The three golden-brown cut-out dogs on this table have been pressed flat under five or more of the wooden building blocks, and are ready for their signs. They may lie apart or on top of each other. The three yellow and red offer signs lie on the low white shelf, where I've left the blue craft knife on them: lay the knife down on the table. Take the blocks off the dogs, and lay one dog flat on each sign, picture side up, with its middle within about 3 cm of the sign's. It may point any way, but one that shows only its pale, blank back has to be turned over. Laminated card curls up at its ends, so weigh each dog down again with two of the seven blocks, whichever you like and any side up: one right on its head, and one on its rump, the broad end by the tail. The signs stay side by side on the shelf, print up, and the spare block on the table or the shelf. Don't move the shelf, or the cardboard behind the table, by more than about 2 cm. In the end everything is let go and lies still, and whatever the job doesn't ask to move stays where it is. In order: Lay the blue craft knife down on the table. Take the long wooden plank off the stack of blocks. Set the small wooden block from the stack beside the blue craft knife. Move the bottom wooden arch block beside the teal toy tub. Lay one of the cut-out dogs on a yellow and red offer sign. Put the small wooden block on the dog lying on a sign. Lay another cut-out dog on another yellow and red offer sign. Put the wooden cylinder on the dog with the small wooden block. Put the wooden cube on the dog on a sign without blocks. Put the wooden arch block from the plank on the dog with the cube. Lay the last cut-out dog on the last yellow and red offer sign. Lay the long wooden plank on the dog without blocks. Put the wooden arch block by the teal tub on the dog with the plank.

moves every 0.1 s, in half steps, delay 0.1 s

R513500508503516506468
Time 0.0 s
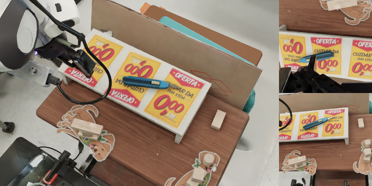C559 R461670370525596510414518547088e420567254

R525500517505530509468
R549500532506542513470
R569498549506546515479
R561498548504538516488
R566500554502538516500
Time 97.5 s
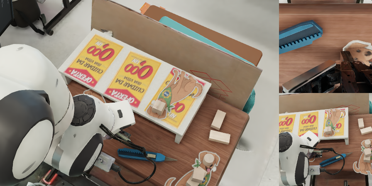C559 R477740360513596523413500549002e446585299

R449506479478504513498
R465506483483504510498
R478506487489502506498
R489496491490494503498
R495486491488488504498
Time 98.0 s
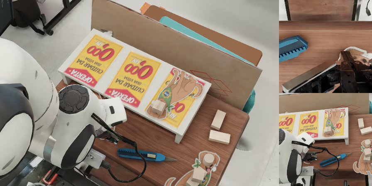C559 R473740358510598518413500549002e442583297

R493480491484472502498
R495476495484458500498
R496474499482450500540
R494474501482448500540
R494476503482446502540
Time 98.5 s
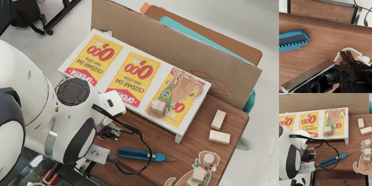C559 R471736357508599513404504529013e441580294

R495476505482444502540
R491478505484444502540
R489478508484444504540
R485480508484444504540
R483480510484444504535
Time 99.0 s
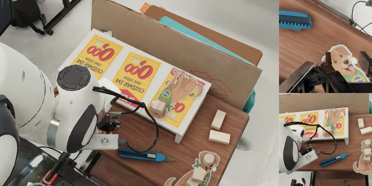C559 R468732358504600507400504492060e441578289

R483480510485444506526
R483482510485444506518
R489486510489458506509
R497492506490474503500
R501496504492486503500
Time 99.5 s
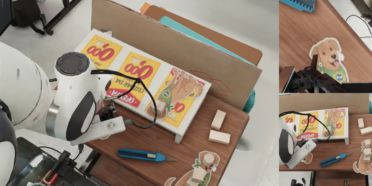C559 R465729359501600503405502468082e441577288

R502498502494492503500
R503498504494494503500
R503498504494494503500
R503500504494496503500
R501500504
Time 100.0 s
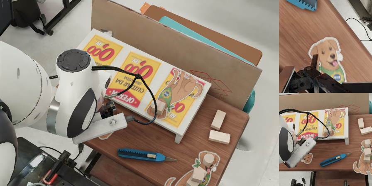C559 R466729359500600500406501465082e441577287

R501502504
R498504502
R498506500
R498506500
R498506500
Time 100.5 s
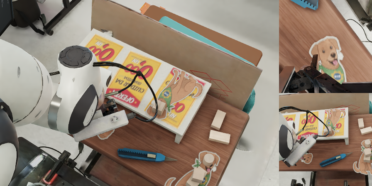C559 R466729359500600499406500465082e441577287

R500504502
hold
hold
hold
hold
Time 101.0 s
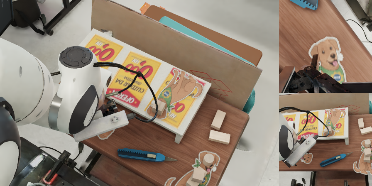C559 R466729360500600499406500465082e442577288

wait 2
R503500504510514497460
R505500505517528492460
R507500509527540488460
R507502507529546488460
R505502509531548488460
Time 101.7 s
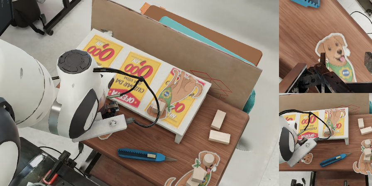C559 R468729362504600508402506480052e441577289

R504500514531548490460
R507498519533548491460
R509498525535546493468
R514500526536546495477
R516504528536546497486
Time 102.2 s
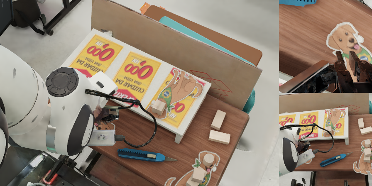C559 R472729367516595527402512515005e437580294

R516508528536546499495
R516512528538546501500
R516516526539546503500
R513520522541544503500
R514536528533534504498
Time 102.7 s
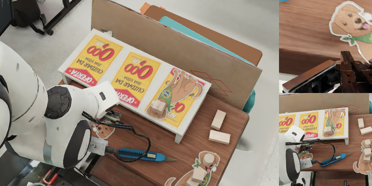C559 R476730373524588541409506541002e436586303

R515550534523524503498
R516554532514516502498
R518548530510510501498
R513532522508506499498
R506516515508504499498
